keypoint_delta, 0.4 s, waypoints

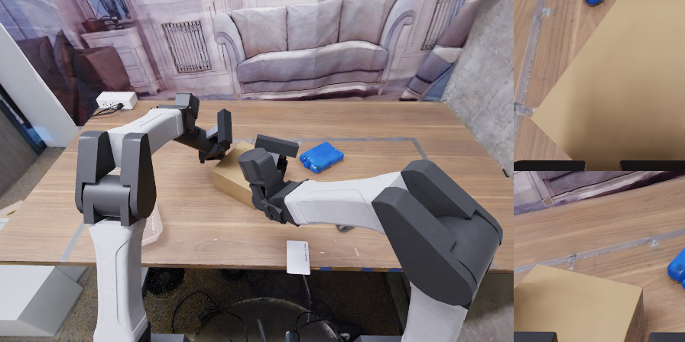R 18 527 488, 7 35 94, 97 18 -14, 16. L -112 558 589, 65 70 30, 7 34 -94, 0. Camera 622, -1 72 69, 100 1 0

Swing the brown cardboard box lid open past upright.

R488494506510504499501502499 L507485495498500507497499506
